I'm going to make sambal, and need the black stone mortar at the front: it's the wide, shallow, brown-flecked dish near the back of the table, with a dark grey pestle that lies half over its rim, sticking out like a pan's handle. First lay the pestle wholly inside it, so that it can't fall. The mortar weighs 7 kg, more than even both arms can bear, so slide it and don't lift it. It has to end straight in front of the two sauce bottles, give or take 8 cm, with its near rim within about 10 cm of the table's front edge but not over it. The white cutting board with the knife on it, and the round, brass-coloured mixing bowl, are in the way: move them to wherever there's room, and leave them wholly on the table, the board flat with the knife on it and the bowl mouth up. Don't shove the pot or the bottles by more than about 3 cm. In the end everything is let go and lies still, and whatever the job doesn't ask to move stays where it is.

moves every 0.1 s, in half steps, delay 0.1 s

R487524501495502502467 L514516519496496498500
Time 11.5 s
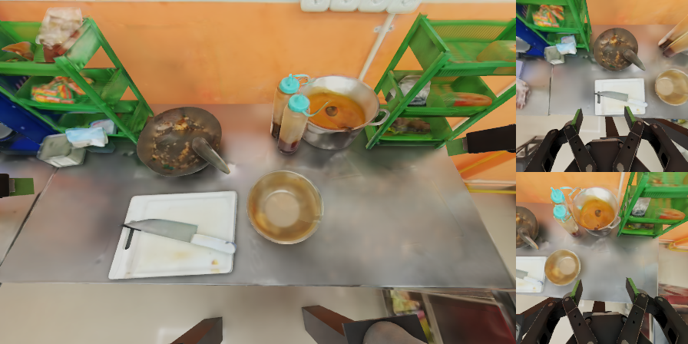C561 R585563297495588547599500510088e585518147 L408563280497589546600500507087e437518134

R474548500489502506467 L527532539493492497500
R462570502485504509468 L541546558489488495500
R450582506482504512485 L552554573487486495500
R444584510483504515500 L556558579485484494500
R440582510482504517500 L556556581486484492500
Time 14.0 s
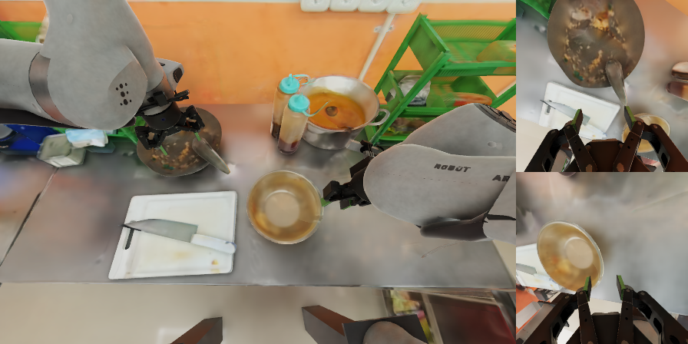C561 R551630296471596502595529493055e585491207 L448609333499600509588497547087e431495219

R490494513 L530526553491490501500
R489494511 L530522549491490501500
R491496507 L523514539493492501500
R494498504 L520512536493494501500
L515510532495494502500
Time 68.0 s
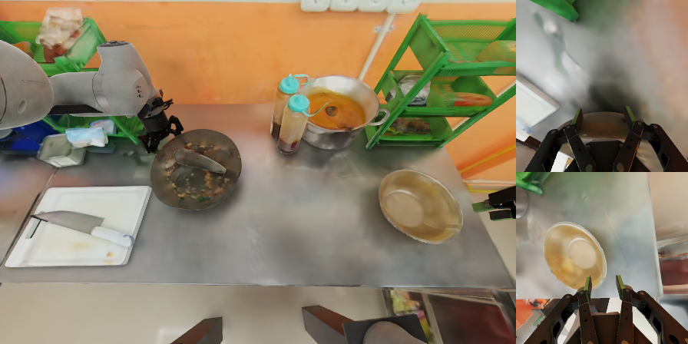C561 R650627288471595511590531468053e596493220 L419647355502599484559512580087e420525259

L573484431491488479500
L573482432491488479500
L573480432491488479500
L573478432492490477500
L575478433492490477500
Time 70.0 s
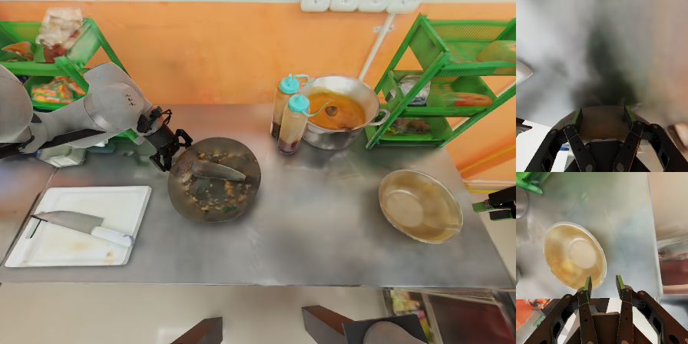C561 R650627288471595511590531468053e596493220 L437649339535591477546505589087e416521255

L578452436492496473500
L578450436490496472500
L580448435490496470500
L582446436489496469500
L582444436489496469500
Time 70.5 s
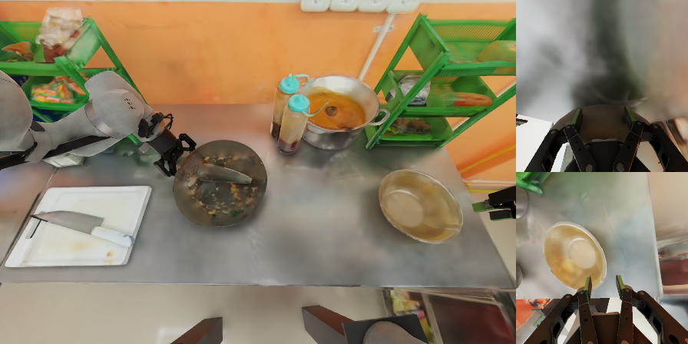C561 R650627288471595511590531468053e596493220 L442650335544586475543504590087e415520255

L583444439490496470500
L584442441492496471500
L583442443495496476500
L583442445497494480500
L560446458501496487500
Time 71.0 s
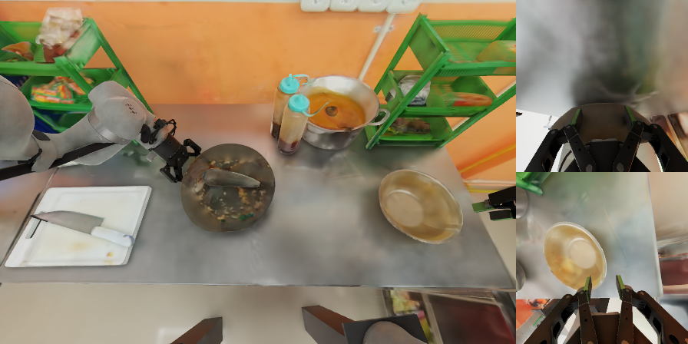C561 R650627288471595511590531468053e596493220 L449650330552581472541505591087e414520254

L541448469504496491500
L524452477505496493500
L516454483506496496500
L510456487506496496500
L505458489506496496500
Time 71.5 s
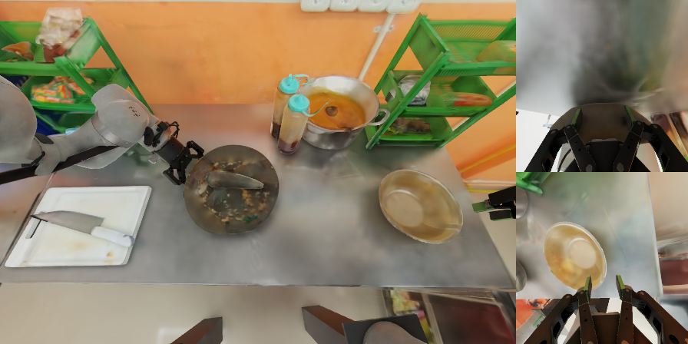C561 R650627288471595511590531468053e596493220 L451650328553580473540504591087e414520254

L499460491507496499500
L494462493509496499500
L493462495509496499500
L493464495509496499500
L494464493509496499500
L494466493507496499500
L494466493507496499500
L494466493507496499500
L495466491507496499500
L497470490505496498500
L499476491
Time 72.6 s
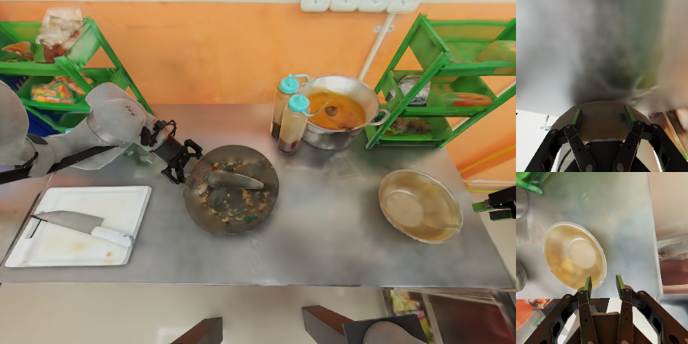C561 R650627288471595511590531468053e596493220 L450647329553581477539501592087e414517252

L504486491
L509494493
L512498496
L512500496
L512500496
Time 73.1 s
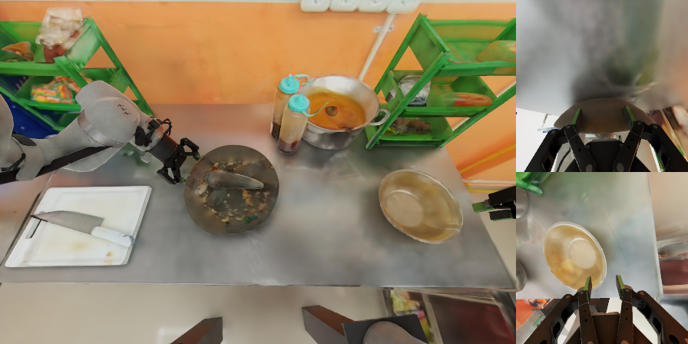C561 R650627288471595511590531468053e596493220 L449645328553582478537500593087e415515249

L512500496
L512500496
L512500496
L512500496
L512500496
L512500496
L517498494
L521498491
L531494489
L538490485496502494500
L546488482494502493500
L552486478493504491500
L557482478493504491500
L559480477493504491500
L561480477491504490500
L560478479491504490500
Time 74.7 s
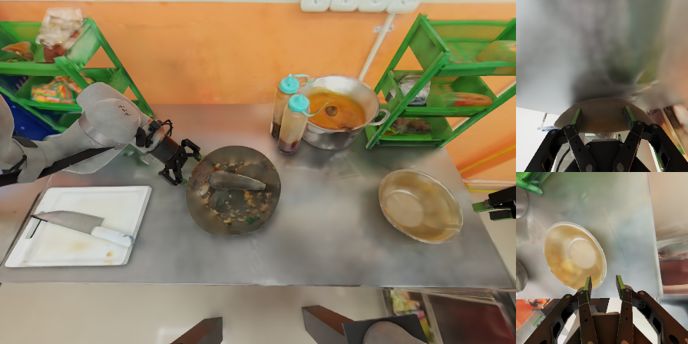C561 R650627288471595511590531468053e596493220 L451645327555581478537500593087e415515249

L560478479493504491500
L560480479492504493500
L560480479494504493500
L560482479494502493500
L560482479495502496500
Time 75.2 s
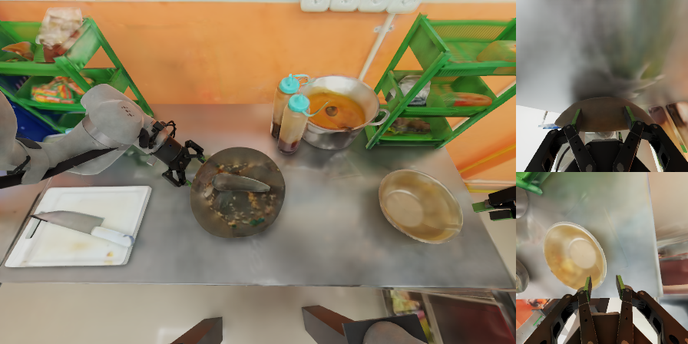C561 R650627288471595511590531468053e596493220 L454645325556579477537500593087e415514249

L562482480495502496500
L562484480
L565484479
L565484479
L567486478
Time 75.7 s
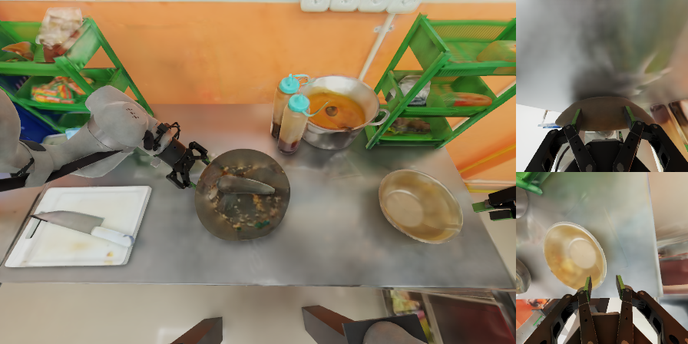C561 R650627288471595511590531468053e596493220 L458644323557579477538500593087e417513248

L567486478494500498500
L569486478
L569486478
L570486477494498498500
L572486477494498498500
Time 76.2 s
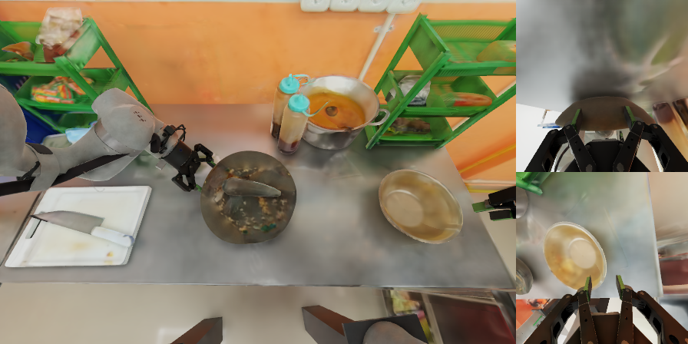C561 R650627288471595511590531468053e596493220 L463644321557579477538500593087e418512247

L572486477494496498500
L574486476494496498500
L576486477494498500500
L578486478494498500500
L578486478494498500500
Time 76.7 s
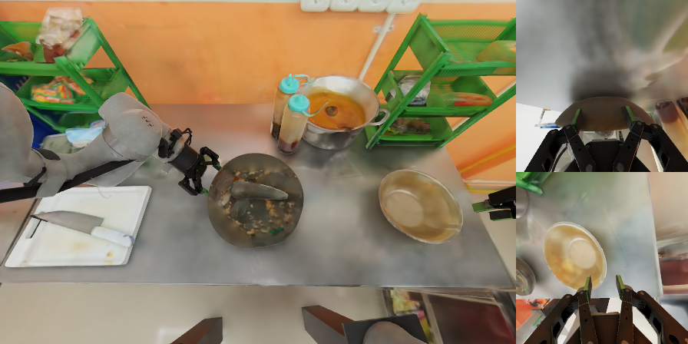C561 R650627288471595511590531468053e596493220 L468645318557579478537500593087e421511246

L580486478494498498500
L582484479494498498500
L584484480494498498500
L584484480494498498500
L586484479
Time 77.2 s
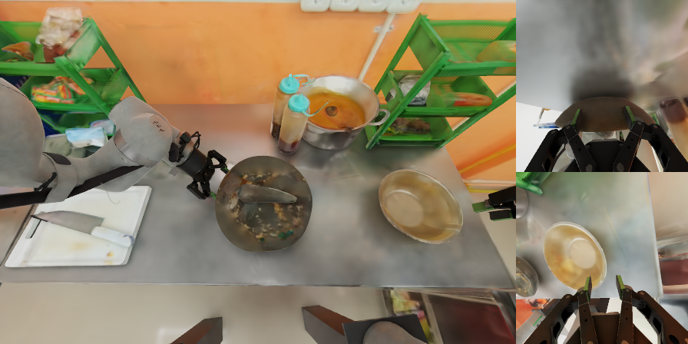C561 R650627288471595511590531468053e596493220 L474645315557579478536500593087e423510245

L588482480
L590482480
L590482480
L593482479
L594482480
